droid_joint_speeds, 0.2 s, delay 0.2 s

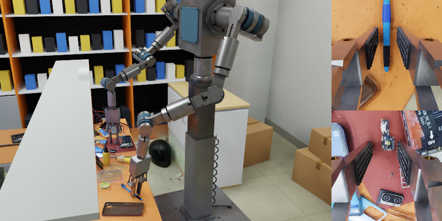R joints 138 -90 -116 -24 20 70 127, 460 -233 21, 0 0 -100, -90 44 0, 34. L joints -111 -80 126 -51 -36 56 54, 488 325 18, 8 -24 -97, -94 -35 1, 24. Torso joints 302. Base. Camera 807 1513 863, -34 -87 -34, -93 37 0

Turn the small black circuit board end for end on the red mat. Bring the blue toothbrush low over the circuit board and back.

[0.00, -0.01, 0.00, 0.07, 0.00, -0.06, 0.00, 0.65, 0.00, 0.00, 0.00, 0.00, 0.00, 0.00, 0.00, 0.74, 0.000, 0.000, 0.000, 0.00]
